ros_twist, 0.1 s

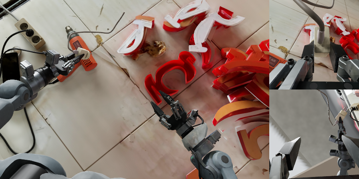R 388 102 359, 35 93 -2, -46 15 -87, 69. L 425 449 255, 89 -29 -36, -16 -93 34, 21. Camera 111 34 1451, 24 13 -96, 49 -87 0

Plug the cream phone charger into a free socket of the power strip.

right_twist: {linear: {x: -0.003, y: 0.002, z: -0.001}, angular: {x: 0.00, y: 0.00, z: 0.00}}
right_gripper: {position: 0.070}
left_twist: {linear: {x: 0.011, y: 0.120, z: -0.069}, angular: {x: 0.16, y: 0.34, z: 0.28}}
left_gripper: {position: 0.000}
